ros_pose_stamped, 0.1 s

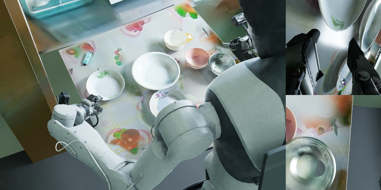R 449 -243 148, 79 12 -60, 14 -99 -1, 121. L 417 374 70, 52 -61 -60, 39 -46 80, 28. Camera -340 491 1242, 51 -21 -83, -37 -93 0
right_pose: {position: {x: 0.4489, y: -0.2429, z: 0.1479}, orientation: {x: -0.893, y: -0.062, z: -0.445, w: 0.036}}
right_gripper: {position: 0.1206}
left_pose: {position: {x: 0.4171, y: 0.3740, z: 0.0698}, orientation: {x: 0.840, y: 0.307, z: 0.154, w: 0.420}}
left_gripper: {position: 0.0282}

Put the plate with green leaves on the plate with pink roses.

left_pose: {position: {x: 0.4176, y: 0.3801, z: 0.0704}, orientation: {x: 0.837, y: 0.316, z: 0.158, w: 0.418}}
left_gripper: {position: 0.0269}
